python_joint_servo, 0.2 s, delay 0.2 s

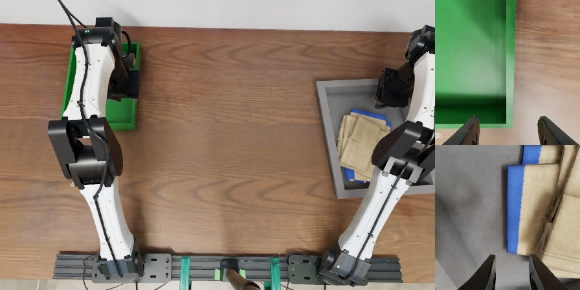R joints -21 147 146 -89 0 82, 455 -428 89, -1 0 -100, -97 24 1, 25. L joints 4 132 121 -79 1 4, 448 292 99, 0 -1 -100, 3 -100 1, 44. Camera 43 51 885, 32 -2 -95, 1 -100 2
right.servo_j([-0.363, 2.574, 2.551, -1.555, -0.003, 1.436])
right.gripper.move(0.025)
left.servo_j([0.074, 2.304, 2.109, -1.374, 0.009, 0.066])
left.gripper.move(0.044)

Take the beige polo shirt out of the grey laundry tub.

right.servo_j([-0.390, 2.681, 2.601, -1.546, -0.005, 1.420])
right.gripper.move(0.024)
left.servo_j([0.070, 2.307, 1.952, -1.223, 0.007, 0.060])
